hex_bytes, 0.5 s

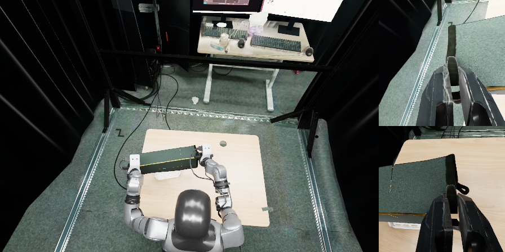R 54 1074 541, -37 59 72, 92 31 21, 9. L -307 1071 477, -39 58 72, 91 35 22, 9. Camera 1295, 0 83 56, 100 -1 0

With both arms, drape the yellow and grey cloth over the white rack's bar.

7AF82F8697D06FC849FFF7B483D86285170A8D1FFF
